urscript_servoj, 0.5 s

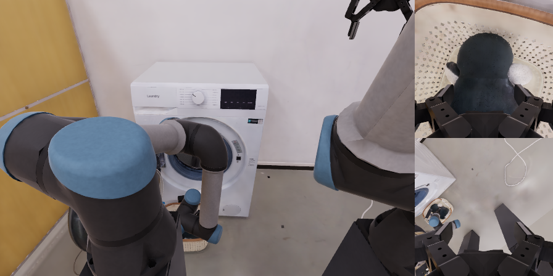R joints -205 -116 115 -90 -90 18, 337 -257 1063, 2 -1 -100, -67 -74 -1, 85. L joints -203 25 74 -197 -74 -40, 500 264 132, 24 21 -95, 33 -94 -12, 85. Camera -211 109 1114, 85 4 -52, 5 -100 0
servoj([-3.5693, -2.0267, 2.0066, -1.5749, -1.5748, 0.3139]) # right
rq_move(0) # right
servoj([-3.5371, 0.4375, 1.2944, -3.4457, -1.2883, -0.6939]) # left
rq_move(0) # left

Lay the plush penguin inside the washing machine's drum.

servoj([-3.4945, 0.5919, 1.0189, -3.3398, -1.2951, -0.6472]) # left
rq_move(12) # left
